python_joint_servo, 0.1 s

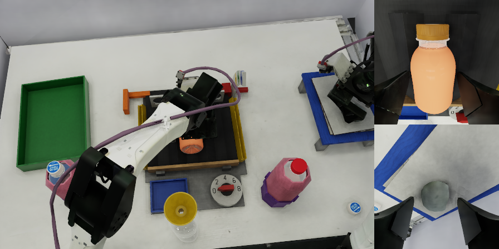R joints -16 119 104 -71 -9 -63, 385 -425 105, 12 13 -98, 74 -67 0, 76. L joints -40 127 105 -51 -14 -38, 374 15 57, 37 0 -93, -1 -100 0, 83. Camera 5 46 888, 43 -3 -90, -10 -99 -2
right.servo_j([-0.280, 2.078, 1.815, -1.236, -0.164, -1.101])
right.gripper.move(0.076)
left.servo_j([-0.705, 2.225, 1.838, -0.889, -0.239, -0.660])
left.gripper.move(0.083)

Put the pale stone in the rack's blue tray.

right.servo_j([-0.282, 2.070, 1.746, -1.177, -0.162, -1.101])
left.gripper.move(0.082)
